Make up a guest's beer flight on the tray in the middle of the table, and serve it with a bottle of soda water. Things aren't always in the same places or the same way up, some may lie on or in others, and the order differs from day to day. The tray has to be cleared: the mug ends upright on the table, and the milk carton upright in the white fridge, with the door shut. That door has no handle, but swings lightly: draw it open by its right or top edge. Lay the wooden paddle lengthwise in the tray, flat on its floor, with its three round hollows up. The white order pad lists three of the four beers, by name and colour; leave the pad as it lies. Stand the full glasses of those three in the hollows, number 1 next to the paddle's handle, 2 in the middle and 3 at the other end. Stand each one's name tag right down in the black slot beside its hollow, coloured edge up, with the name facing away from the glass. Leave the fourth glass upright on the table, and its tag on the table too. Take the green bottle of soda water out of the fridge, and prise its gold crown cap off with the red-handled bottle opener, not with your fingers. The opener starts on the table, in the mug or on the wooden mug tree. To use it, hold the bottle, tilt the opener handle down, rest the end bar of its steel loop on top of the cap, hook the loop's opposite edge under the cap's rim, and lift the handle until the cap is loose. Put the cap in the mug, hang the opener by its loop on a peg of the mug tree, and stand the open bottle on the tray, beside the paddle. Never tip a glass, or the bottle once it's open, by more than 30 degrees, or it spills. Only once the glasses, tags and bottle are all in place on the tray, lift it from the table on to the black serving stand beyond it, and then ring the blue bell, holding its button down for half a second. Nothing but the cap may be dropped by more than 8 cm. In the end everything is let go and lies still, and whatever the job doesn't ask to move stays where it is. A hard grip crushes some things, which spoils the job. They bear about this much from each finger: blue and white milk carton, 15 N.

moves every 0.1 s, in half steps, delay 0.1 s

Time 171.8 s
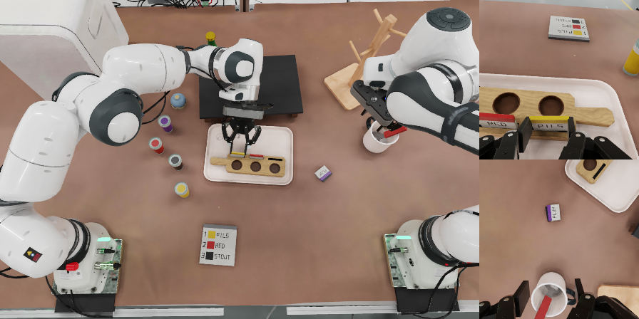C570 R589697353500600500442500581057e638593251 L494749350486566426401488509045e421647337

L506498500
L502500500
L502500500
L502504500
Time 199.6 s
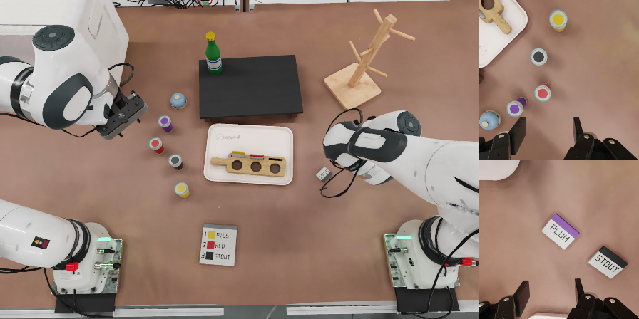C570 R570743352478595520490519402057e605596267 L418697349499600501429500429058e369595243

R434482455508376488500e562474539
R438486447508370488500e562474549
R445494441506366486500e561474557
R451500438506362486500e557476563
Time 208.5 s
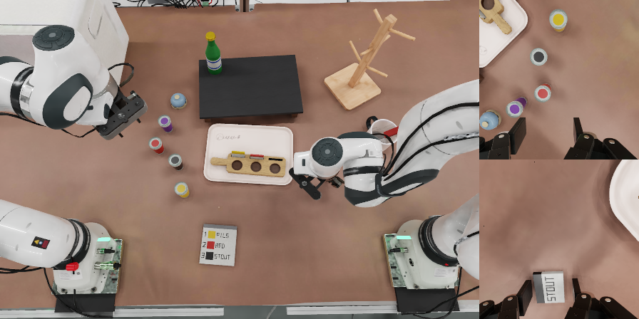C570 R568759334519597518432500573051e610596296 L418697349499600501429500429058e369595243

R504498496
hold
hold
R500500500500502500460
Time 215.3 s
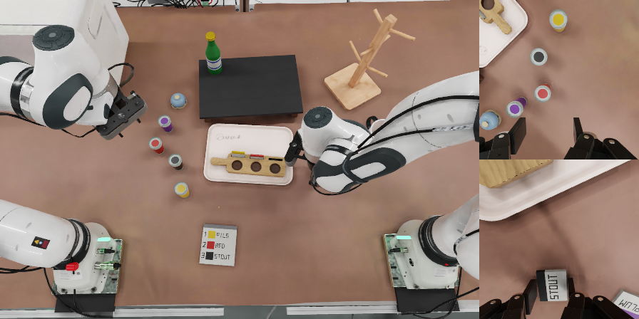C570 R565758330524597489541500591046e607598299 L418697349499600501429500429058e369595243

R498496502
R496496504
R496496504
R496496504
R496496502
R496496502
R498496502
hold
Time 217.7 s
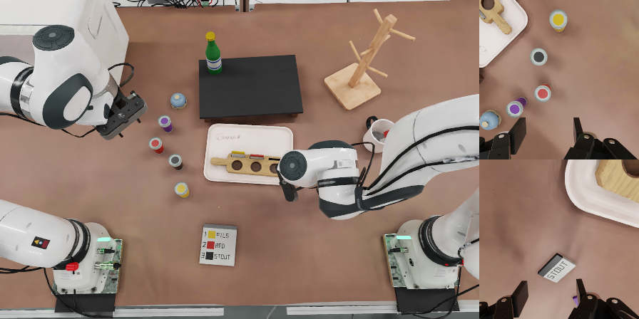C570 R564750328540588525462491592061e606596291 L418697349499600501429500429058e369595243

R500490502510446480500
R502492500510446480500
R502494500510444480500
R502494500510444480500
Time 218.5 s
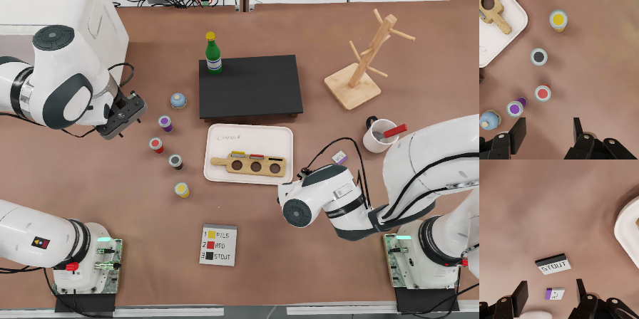C570 R563748327535579550422495562061e605596287 L418697349499600501429500429058e369595243

R500490500508450484500
R502490502506466488500
R502490502506478494500
R500490504506488498500
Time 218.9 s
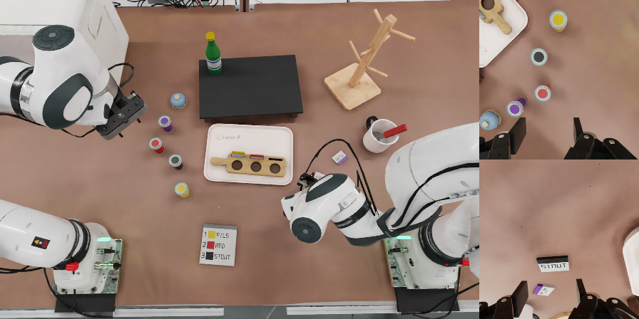C570 R564748327529576558410501545061e605596286 L418697349499600501429500429058e369595243

R498490504506490498500
R498490504506492500500
R500490504504492500500
R500492502504494500500
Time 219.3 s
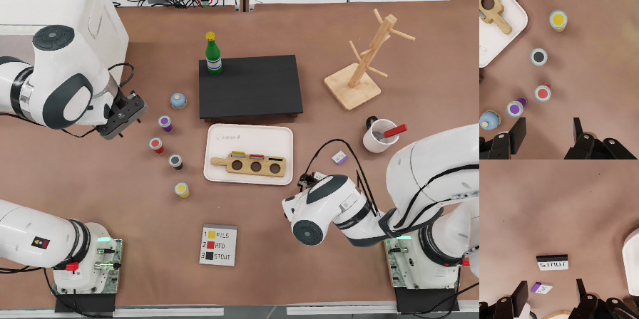C570 R563748327528575559409501542061e605596285 L418697349499600501429500429058e369595243

R502494500
hold
hold
hold
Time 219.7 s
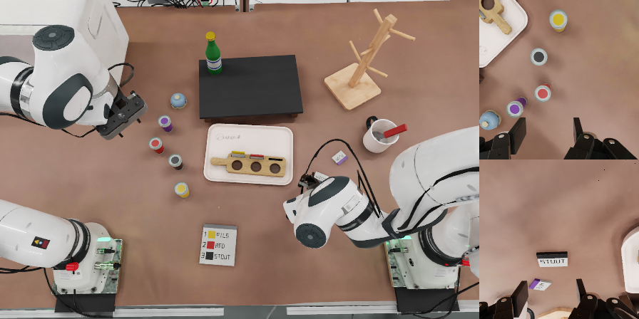C570 R563747327527574561408500540061e606595285 L418697349499600501429500429058e369595243

hold
hold
hold
hold
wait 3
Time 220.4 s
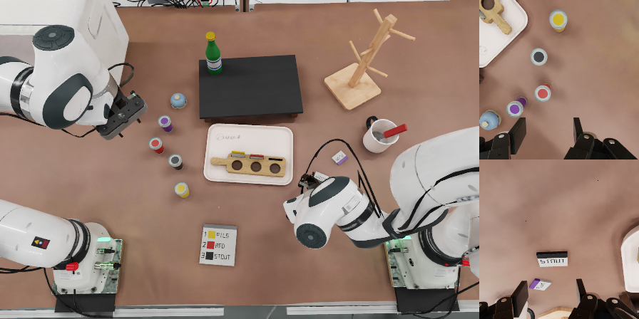C570 R563747327527574561408500540061e606595285 L418697349499600501429500429058e369595243

hold
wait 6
R502520504
R504534506
R506542504
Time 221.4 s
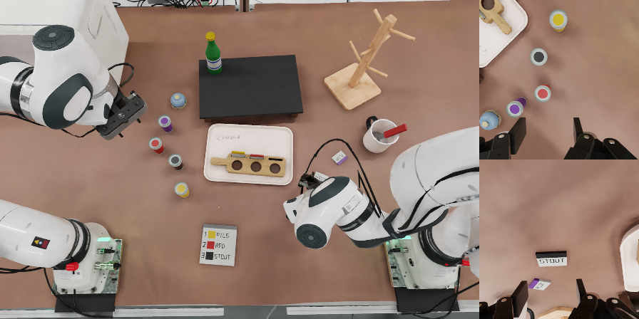C570 R563747328526574562408499540061e606596285 L418697349499600501429500429058e369595243

R506550504
R504550504
R498546504494504500500
R494542506494504500500
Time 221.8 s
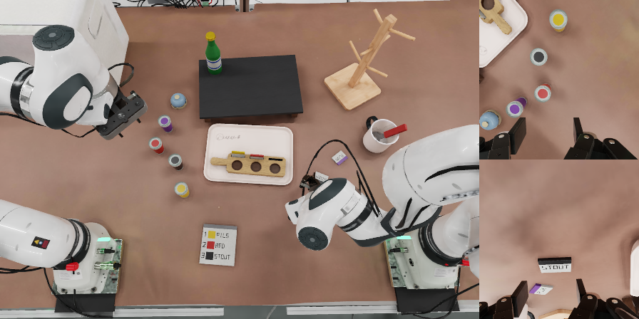C570 R565751328527573563408499540061e603597286 L418697349499600501429500429058e369595243

R492538506
R490536508
R492536506
R492534506
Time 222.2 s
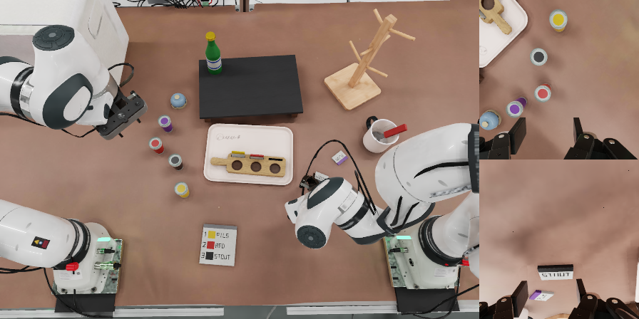C570 R566754329528573562409500541061e600599288 L418697349499600501429500429058e369595243

R492530504
R492526504
R492522502
R492518502
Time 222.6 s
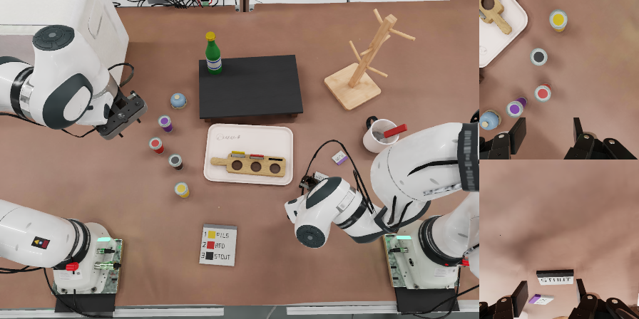C570 R566756329528573562409500541061e598600288 L418697349499600501429500429058e369595243

R492518502
R490518502
R492516502
R496512502
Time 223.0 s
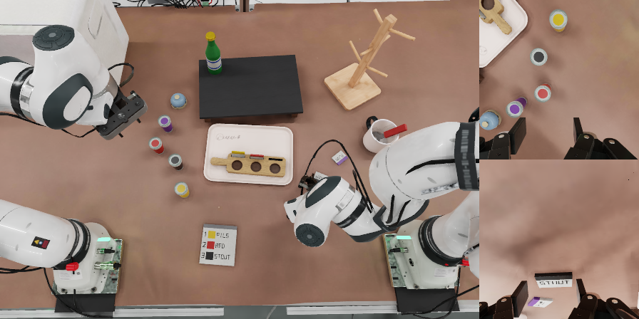C570 R565757329527574561409500541061e597600289 L418697349499600501429500429058e369595243

R498508500
hold
hold
R500496500
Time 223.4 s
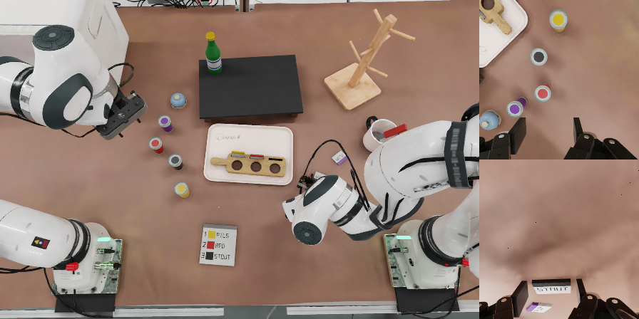C570 R565759329528575560409501542061e596601290 L418697349499600501429500429058e369595243

R500494500
R500494500
R500494500
R500494500
R500494500
R500494500
R500494500
R500494500
R500494500
R500494500
R500496500
R500496500
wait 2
R504498498500498500460
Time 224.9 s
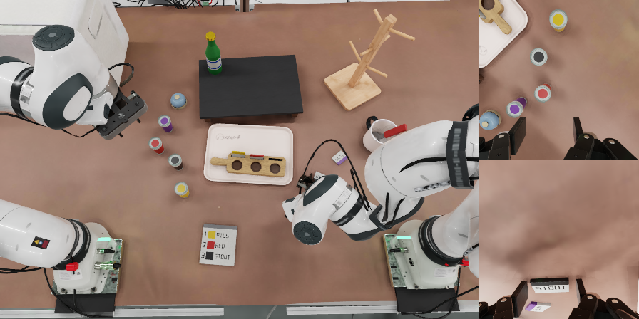C570 R564758330528575561409500542061e596601290 L418697349499600501429500429058e369595243

R504500498500498500460
R504500498500500500460
R504500498500500500460
R502500498500500500460
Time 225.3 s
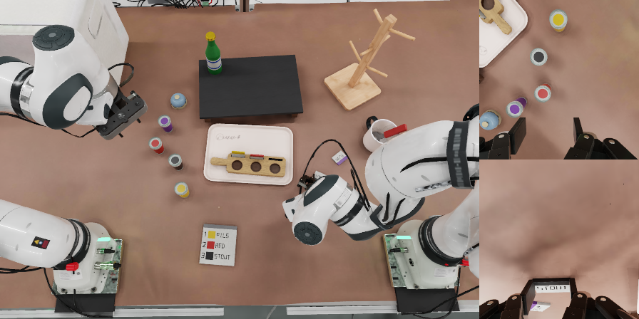C570 R564758330527575561409500541045e596601289 L418697349499600501429500429058e369595243

R502500498500500500460
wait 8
R496474500496500500490
R494450502492500502490
R486432506476498504490
R482424510460498506490
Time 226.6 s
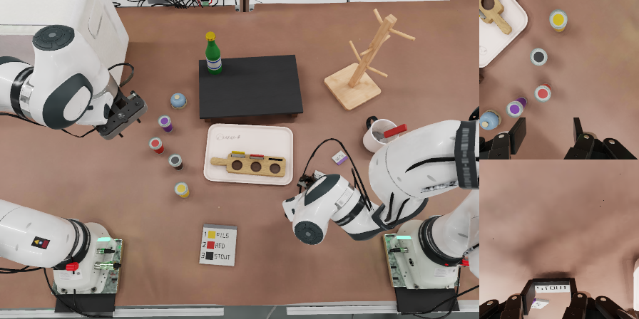C570 R563754329526576559408500540045e601598288 L418697349499600501429500429058e369595243

R480428518450496510490
R480436524448496512490
R480450524446496511490
R478460520446496509490
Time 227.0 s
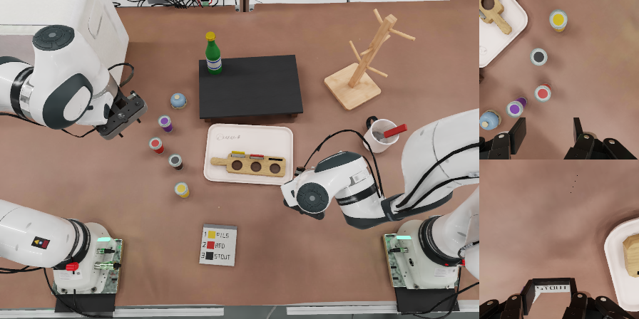C570 R559745331521589541408505538045e613593287 L418697349499600501429500429058e369595243

R472470520446494509490
R464476522446494509490
R456482528446494509490
R452486532446496509490
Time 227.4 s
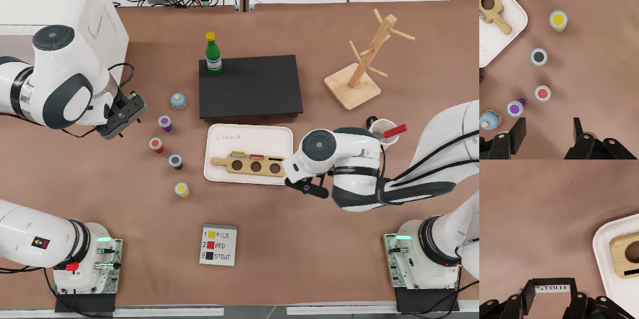C570 R555739333514598512406510532045e620592287 L418697349499600501429500429058e369595243

R450492534446496507490
R448502534444494505490
R442514535442494505490
R436524535440494505490
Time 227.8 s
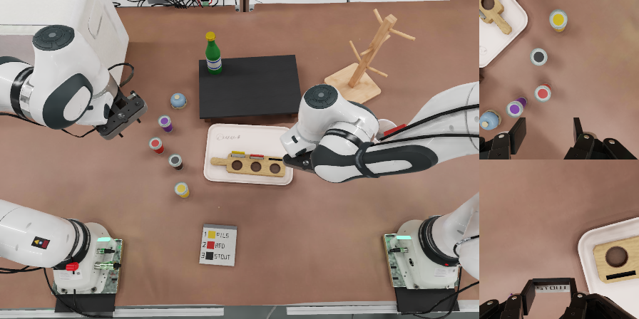C570 R550735336509599490405511528045e618592290 L418697349499600501429500429058e369595243

R432528537440494507490
R430530537440494507490
R428528537438494509490
R426524535438494509490
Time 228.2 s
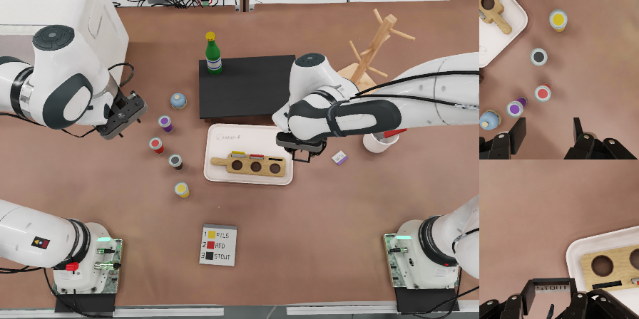C570 R544735340506594465403514521045e609598300 L418697349499600501429500429058e369595243

R424524535436494511490
R422524535436494513490
R426536531440494513490
R432546527448496514490
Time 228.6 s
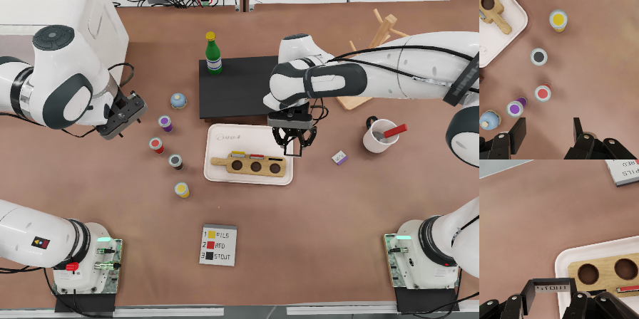C570 R537735344504579439402516514045e600610315 L418697349499600501429500429058e369595243

R440550521456496512490
R450548512468498510490
R460542506478500508490
R468534502484500508490
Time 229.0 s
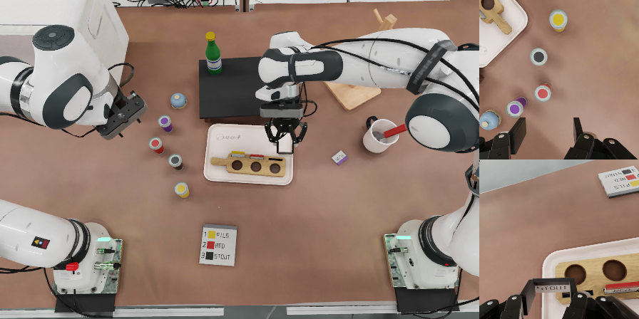C570 R533740347504571430402516511045e594620325 L418697349499600501429500429058e369595243

R474526498486500508490
R478522498486500508490
R480524498486502508490
R482528498486502508490
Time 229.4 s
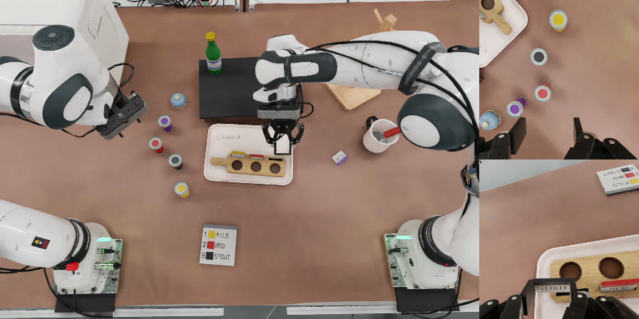C570 R531743347504570429402515510045e593623327 L418697349499600501429500429058e369595243

R482526498488502508490
R480524500488502508490
R478520500488502508490
R478518500488502508490
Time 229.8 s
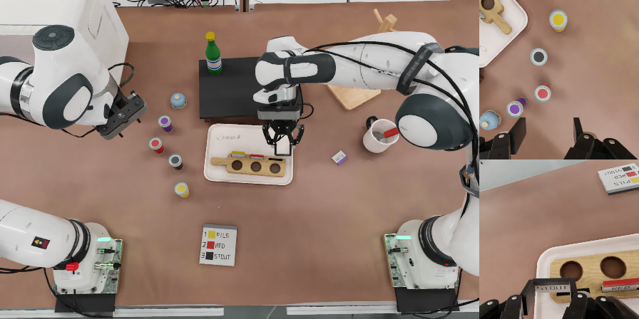C570 R532744347504570428402516510045e593624327 L418697349499600501429500429058e369595243

R478516500488502508490
R480516500488502508490
R484516500490502506490
R490514500492502504490
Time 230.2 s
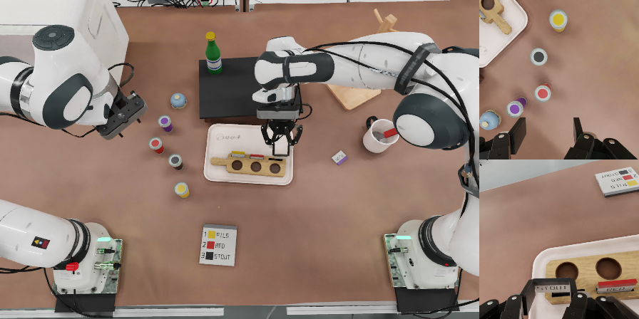C570 R530745347502568427401514510045e592626328 L418697349499600501429500429058e369595243

R496508500
hold
R500496498
R500492498
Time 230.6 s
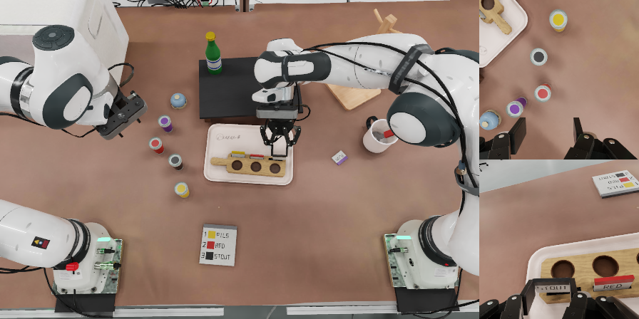C570 R529747347500565424401513510045e592629330 L418697349499600501429500429058e369595243

R500494498
R502494498
R504496498
R504496498
R504496498
R504496498
R504496498
R506496496
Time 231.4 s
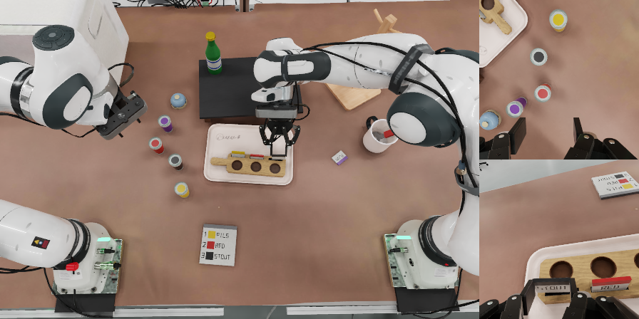C570 R528747347500566425401512510045e592629330 L418697349499600500429500429058e369595243

R506498496
R506500496
R504502498
hold
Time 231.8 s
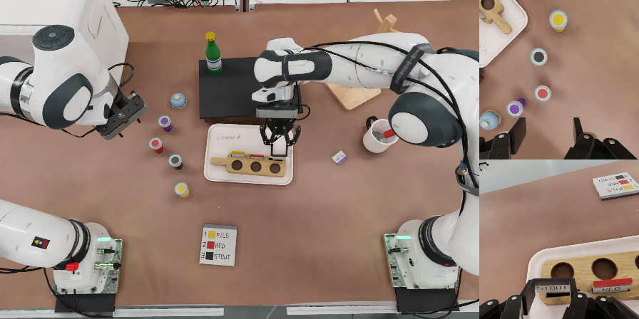C570 R529746347500565424401512510045e592628330 L418697349499600500429500429058e369595243

hold
R500504502
R500502504
R498504504
R496506504
R492506504
R490508504
R490508504
R488510506
R486512506502498500490
R484512506
R486512508
R486512508
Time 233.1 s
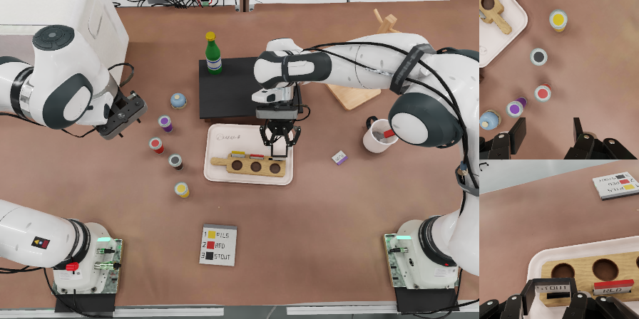C570 R529746346501566425401512510045e592628330 L418697349499600500429500429058e369595243

R488512510
R488512510
R490512510
R490512508
R492514506
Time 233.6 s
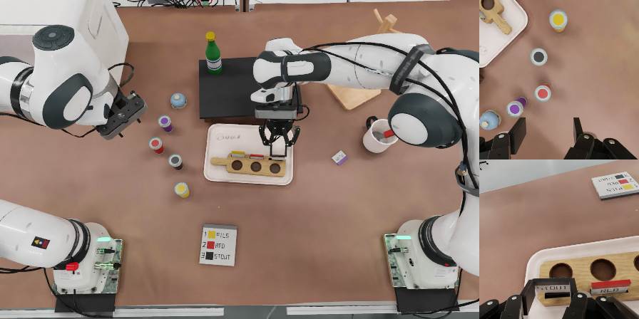C570 R528746347501566425401512510045e591629330 L418697349499600501429500429058e369595243

R494516504
R498514504
R500510502
R502506502
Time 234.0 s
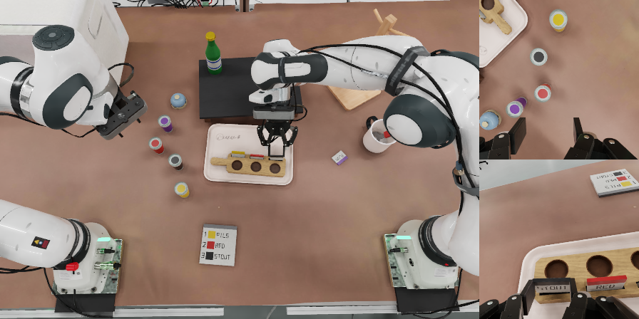C570 R527748347501566425401512510045e590630331 L418697349499600501429500429058e369595243

R502502502
hold
hold
R502498500
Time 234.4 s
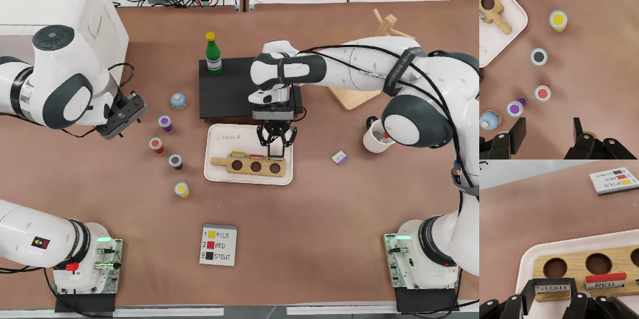C570 R526749348501566425401512510045e590631331 L418697349499600500429500429058e369595243

R500498500
R498500502
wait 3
R500504500
R500508500
R500510500
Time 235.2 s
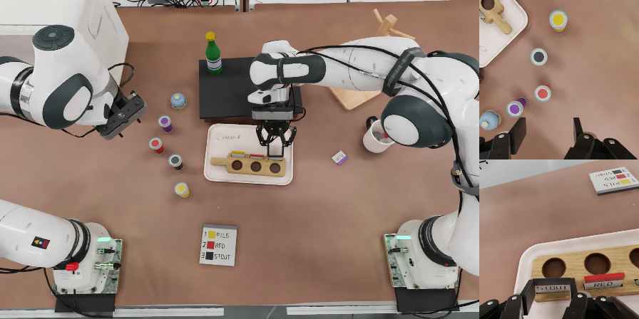C570 R526750348501566425401512510045e590632331 L418697349499600500429500429058e369595243

R498514500
R498510500
R498510500
R498510500
R498510500
R498510500
R498510500
R498510500
R498510500
R498510500498500500514 L514522496500508500510
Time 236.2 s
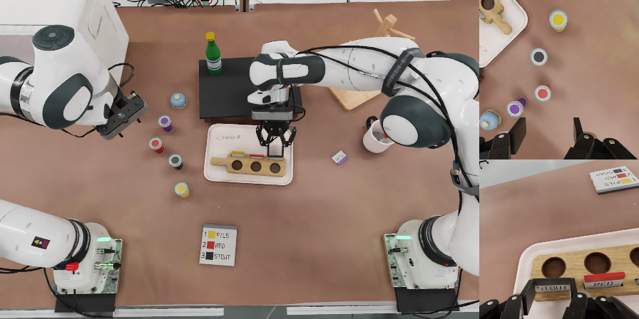C570 R526750348501566425401513509045e590632331 L418697349499600500429500429058e370595243

R498510500498500500513 L528546492500516500510
R498510500498500500513 L544570488498522500509
R500510500498500500508 L556592487498526498500
R500504500 L560602485498528498500
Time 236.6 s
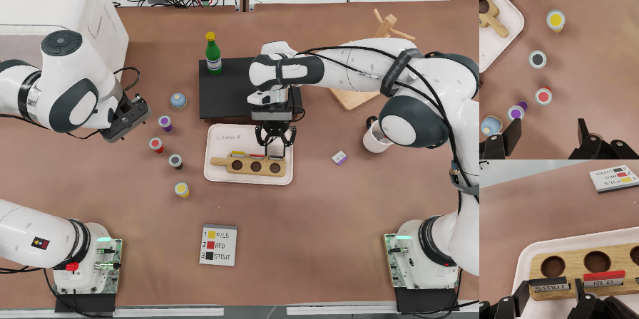C570 R526752348502566425401513509058e589633332 L422702348498600501424499435068e370594246

R502478510 L562604485498528496500
R504454522 L562604483496528496500
R506444526 L556590485496524496500
R526426524504506498500 L552586484496522496500
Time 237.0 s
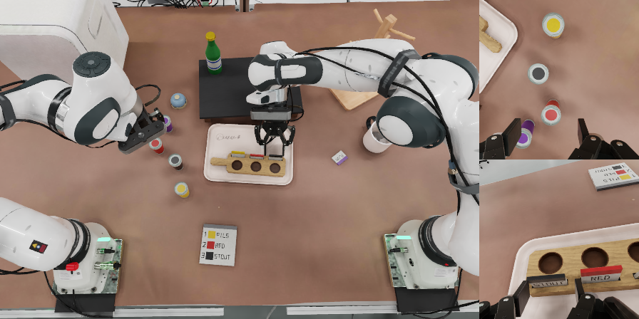C570 R525751350502566425401513509058e589634332 L428713347498600501417499445068e372591255

R544414520510512494500 L552582484498522496500
R550416510510512494500 L542568484498520496500
R570414497516518492500 L538564484500518498500
R586418487522522490500 L534560486500516498500
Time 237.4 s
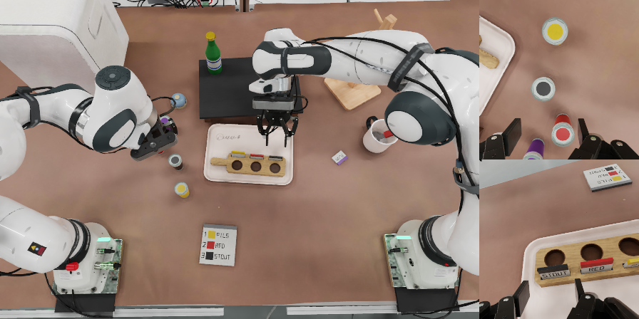C570 R527743355499569428402514514058e592629331 L435723345499600500411499454068e376589265

R588430481524522490500 L530552488500514498500
R598428473526524490500 L526548490500514498500
R602428471528526488500 L522544492500512500500
R594434471526524490500 L520538494502510500500
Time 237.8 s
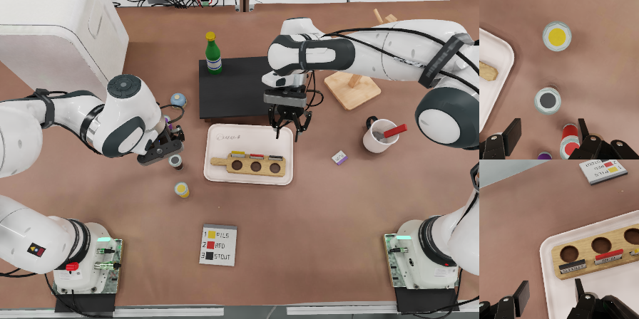C570 R537734357495578438406517528058e601614322 L439730344500600499408499460068e380589271

R596432471528526490500 L518532494502508500500
R598432471530528490500 L518526496502508498500
R592438471526524490500 L514522496500506498500
R594436467526526490500 L512516498
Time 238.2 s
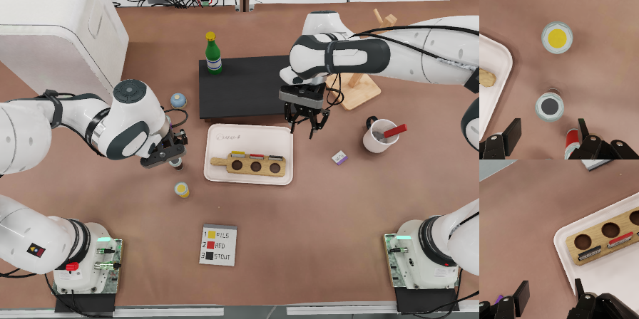C570 R546727357493585448410517541058e609603312 L440732343499600500407499462068e381589274

R596434469528526490500 L510514498
R588442471526526492500 L510512498
R590440469528526492500 L508512498
R592438467528528492500 L508512498
